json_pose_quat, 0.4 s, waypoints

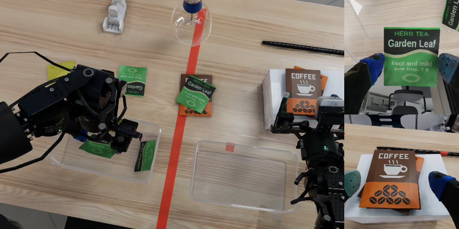R 392 -248 112, 93 13 -34, 14 -99 0, 84. L 225 139 104, -23 2 -97, -14 -99 1, 64. Camera 53 -32 911, 30 6 -95, 18 -98 0
{"right": {"position": [0.392, -0.248, 0.112], "rotation": [0.040, -0.816, -0.057, -0.574], "gripper": 0.084}, "left": {"position": [0.225, 0.139, 0.104], "rotation": [0.001, -0.991, 0.071, 0.115], "gripper": 0.064}}

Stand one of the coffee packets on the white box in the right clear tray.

{"right": {"position": [0.395, -0.244, 0.098], "rotation": [0.041, -0.818, -0.050, -0.571], "gripper": 0.085}, "left": {"position": [0.198, 0.139, 0.055], "rotation": [-0.002, -0.967, 0.014, 0.253], "gripper": 0.059}}
